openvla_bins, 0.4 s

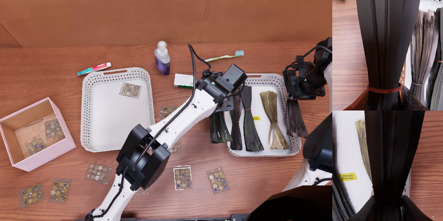R 444 -49 862, -1 33 95, 100 4 -1, 22. L 173 -23 861, 20 7 98, 98 -10 -20, 24. Camera 896, 0 -42 -91

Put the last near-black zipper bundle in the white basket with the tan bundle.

114 132 134 128 127 126 0 173 121 131 130 150 120 0
